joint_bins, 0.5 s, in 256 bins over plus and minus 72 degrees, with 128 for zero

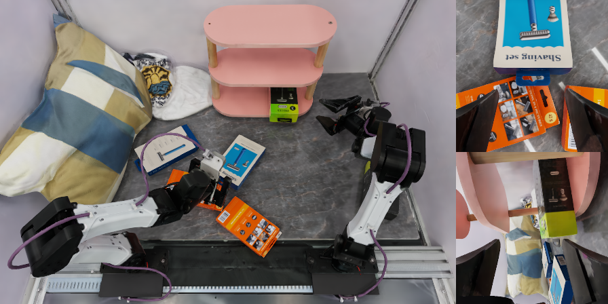R joints -18 119 54 52 -50 80, 480 -302 118, 84 53 -13, -11 -6 -99, 77. L joints -56 70 27 8 -21 -13, 221 63 90, 72 -45 -53, -54 -84 0, 80. Camera -175 -3 944, 51 3 -86, 0 -100 -3

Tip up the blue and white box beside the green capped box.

128 127 127 129 129 128 231 131 151 126 153 130 130 190
